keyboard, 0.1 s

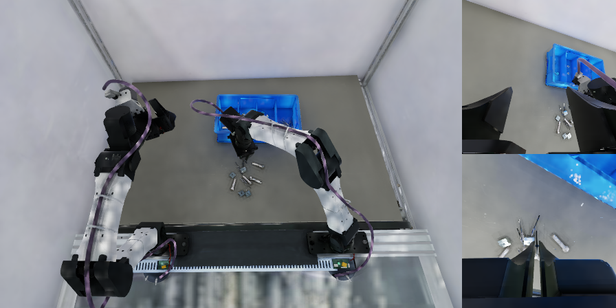R 16 899 469, -9 97 21, 92 0 40, 5. L -249 651 480, 13 37 92, 92 -39 3, 84. Camera 952, -4 88 47, 100 4 0

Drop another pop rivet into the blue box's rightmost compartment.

R> r3 w1 x5
